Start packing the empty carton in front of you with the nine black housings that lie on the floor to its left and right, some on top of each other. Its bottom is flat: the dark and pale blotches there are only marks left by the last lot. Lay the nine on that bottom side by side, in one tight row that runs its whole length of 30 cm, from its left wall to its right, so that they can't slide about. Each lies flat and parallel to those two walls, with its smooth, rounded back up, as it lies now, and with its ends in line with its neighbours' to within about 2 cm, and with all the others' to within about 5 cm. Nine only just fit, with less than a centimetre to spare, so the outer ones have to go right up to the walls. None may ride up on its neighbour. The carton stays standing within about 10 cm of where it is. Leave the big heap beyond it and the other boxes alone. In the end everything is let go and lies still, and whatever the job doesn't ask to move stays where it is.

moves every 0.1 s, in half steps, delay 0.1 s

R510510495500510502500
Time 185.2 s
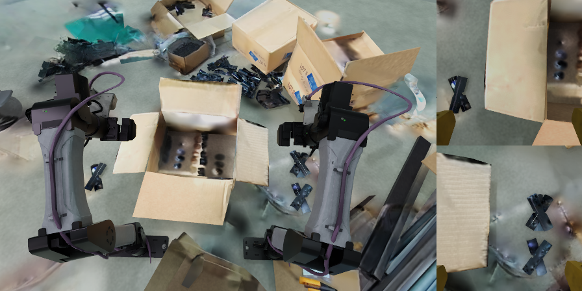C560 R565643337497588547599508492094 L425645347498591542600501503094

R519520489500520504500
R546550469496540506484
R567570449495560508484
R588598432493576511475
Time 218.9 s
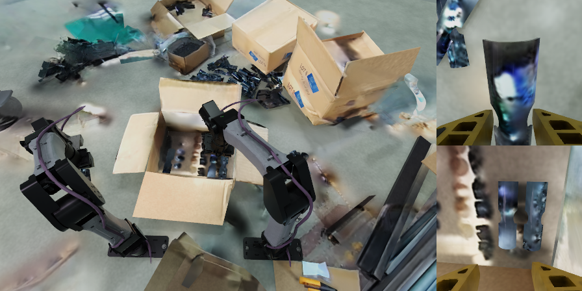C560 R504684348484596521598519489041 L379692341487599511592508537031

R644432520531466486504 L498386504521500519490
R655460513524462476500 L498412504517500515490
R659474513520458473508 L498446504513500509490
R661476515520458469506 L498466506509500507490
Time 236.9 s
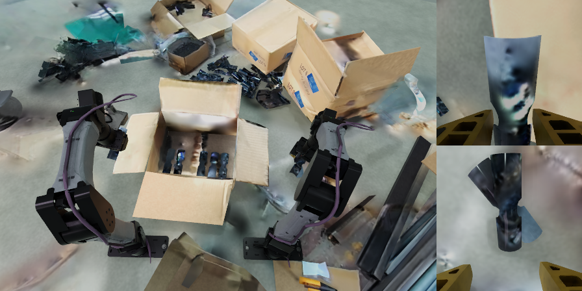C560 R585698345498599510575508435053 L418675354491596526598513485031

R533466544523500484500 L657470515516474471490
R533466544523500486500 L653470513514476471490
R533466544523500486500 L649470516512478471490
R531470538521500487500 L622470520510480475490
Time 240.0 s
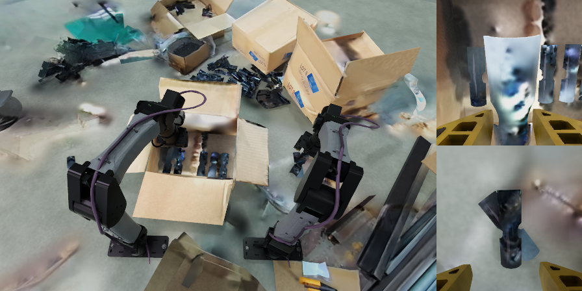C560 R589694350505598521576510436053 L468685358506598516600495495031

L536666494469498512490
L517638491479498509490
L505616492486498507490
L499582486488498505490
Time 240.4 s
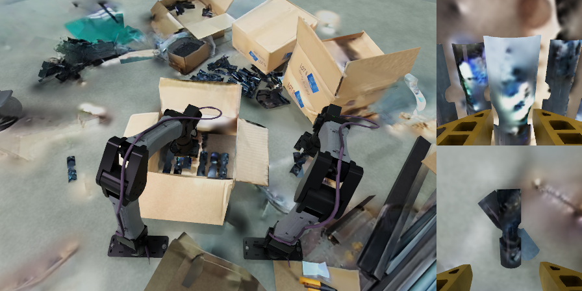C560 R589694350505598521576510436053 L474708358500600502600500495031

L495560482490498505490
L495540480490500505490
L492534476488500507490
L492532474488500507490
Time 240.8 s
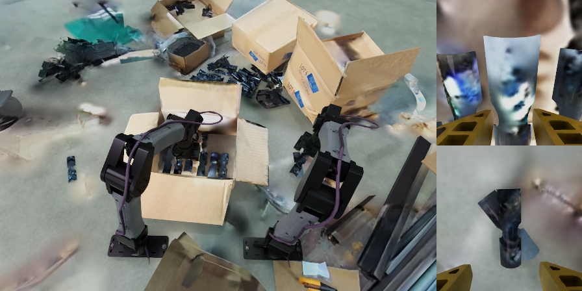C560 R589694350505598521576510436053 L475714358501600502600499495031

L490532475486500507490
L490532475486500507490
L488530475486498507490
L488530475486498507490
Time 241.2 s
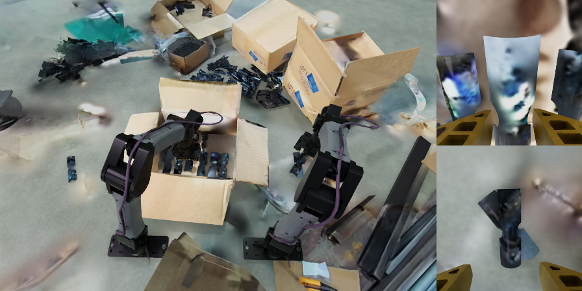C560 R589694350505598521576510436053 L475714358501600502600499495031

L490526475488500507490
L493516482492500505490
L495504488
L498500494
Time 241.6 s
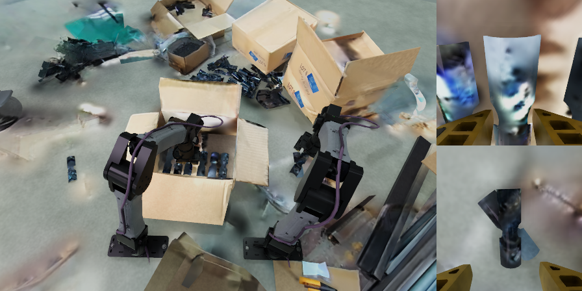C560 R589694350505598521576510436053 L474718356499600497600501495031

L498500496
L498498496
hold
hold
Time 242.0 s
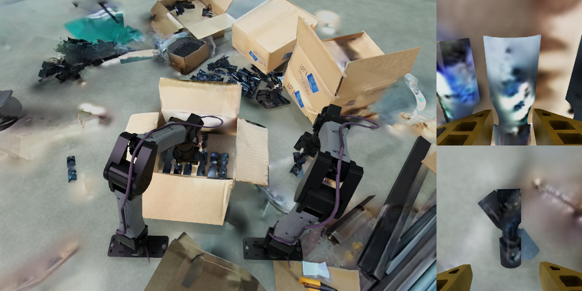C560 R589694350505598521576510436053 L474718355498600497600502495031

hold
hold
hold
R500512502496500502500 L500500500500500500514
R502524502494500502500 L500500500500500500510
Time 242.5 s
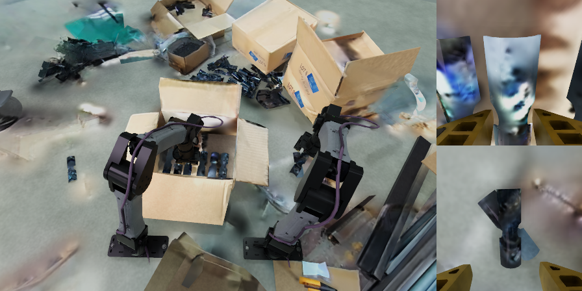C560 R589694350505598521576510436053 L474718355498600496600502495032

R500558500486500507500 L500498498498500500507
R500582500481500509500 L492498497
R500590502479500509500 L494482500
R502584504481500509500 L496468504498498502500
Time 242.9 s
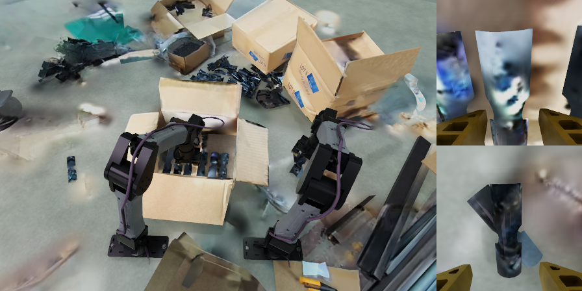C560 R589704349500599511576507435053 L474718354497600495600502494042

R505552508490500505500 L501452508
R507528512 L505442514
R505512512 L521454513506498496464
R505510510 L533468508506500496464
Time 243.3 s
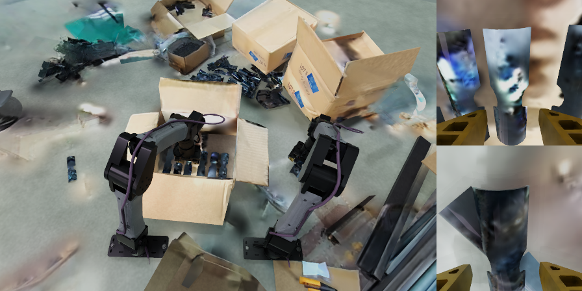C560 R589714349496600503576505435053 L474714355496600494600504494032

R502510504 L541484507506502496484
R500510500 L549492511508504493500
R498508498 L537512513508504493500
R498508496 L523532514506500496500
